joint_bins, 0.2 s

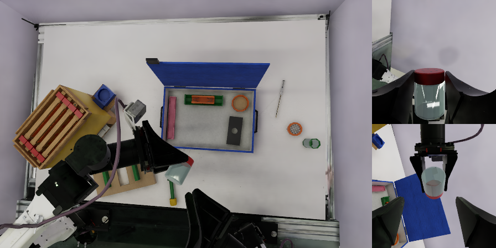R joints 36 30 49 -17 -19 -64, 190 -142 373, 58 81 4, 33 -28 90, 80. L joints -43 97 96 -22 31 -91, 278 -110 359, 24 -91 -35, 31 -27 91, 43. Camera 327 -194 896, 5 13 -99, 4 -99 -13

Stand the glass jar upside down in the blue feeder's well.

130 132 129 131 126 125 200 128 128 128 127 128 128 0
